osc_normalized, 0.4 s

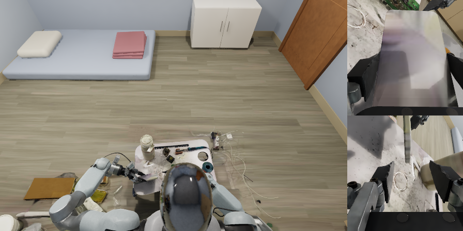R 355 98 107, 28 86 -43, 66 15 74, 43. L 344 224 82, -13 -90 -41, -73 -19 66, 78. Camera -69 35 1277, 63 0 -78, 1 -100 0

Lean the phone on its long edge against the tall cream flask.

[-0.011, 0.047, -0.005, -0.027, -0.015, 0.048, 0.08, 0.000, -0.157, 0.047, 0.006, 0.030, 0.005, 0.20]
